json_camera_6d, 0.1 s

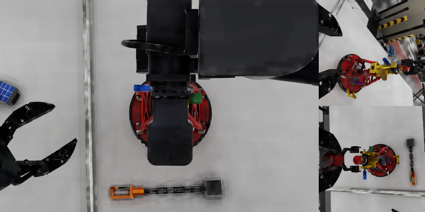R 19 -67 733, 3 -2 100, -100 -1 3, 25. L -173 35 891, 70 -44 56, 55 84 -2, 64. Camera 1071, 0 -25 -97
{"right": {"position": [0.019, -0.067, 0.733], "rotation": [-0.008, 1.000, 0.019, -0.999, -0.009, 0.034], "gripper": 0.025}, "left": {"position": [-0.173, 0.035, 0.891], "rotation": [0.455, -0.323, -0.830, 0.548, 0.836, -0.025], "gripper": 0.064}}

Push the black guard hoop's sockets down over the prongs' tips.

{"right": {"position": [0.019, -0.065, 0.739], "rotation": [-0.008, 1.000, 0.017, -0.999, -0.009, 0.035], "gripper": 0.000}, "left": {"position": [-0.173, 0.035, 0.891], "rotation": [0.456, -0.323, -0.829, 0.548, 0.836, -0.024], "gripper": 0.065}}
